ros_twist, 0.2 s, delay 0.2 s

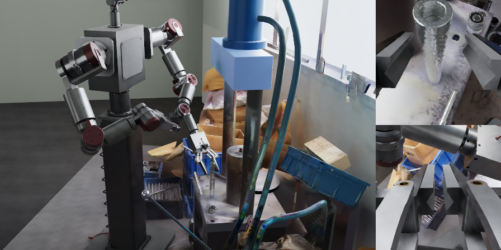R 248 0 334, 12 86 -50, 80 -38 -47, 8. L 433 -19 141, 57 -45 -69, -62 -79 0, 50. Camera 936 -1740 1029, -32 88 -34, 94 34 0

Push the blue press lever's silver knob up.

right_twist: {linear: {x: 0.000, y: 0.000, z: 0.000}, angular: {x: 0.00, y: 0.00, z: 0.00}}
right_gripper: {position: 0.008}
left_twist: {linear: {x: -0.091, y: 0.072, z: 0.108}, angular: {x: 0.00, y: 0.00, z: 0.00}}
left_gripper: {position: 0.052}
